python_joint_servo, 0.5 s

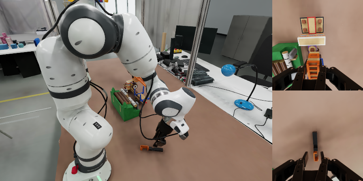R joints 30 -3 -34 -154 8 134 16, 326 -524 78, -30 14 -94, -44 -90 0, 40. L joints -46 12 -2 -119 -12 142 -134, 420 53 200, 4 -25 -97, 99 11 1, 32. Camera 53 -936 716, 30 79 -53, 93 -36 0
right.servo_j([0.523, -0.056, -0.592, -2.686, 0.143, 2.340, 0.288])
right.gripper.move(0.040)
left.servo_j([-0.797, 0.210, -0.028, -2.072, -0.205, 2.486, -2.339])
left.gripper.move(0.032)

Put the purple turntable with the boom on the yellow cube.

right.servo_j([0.523, -0.056, -0.591, -2.685, 0.143, 2.341, 0.287])
left.servo_j([-0.780, 0.175, -0.040, -2.137, -0.260, 2.521, -2.279])
left.gripper.move(0.000)
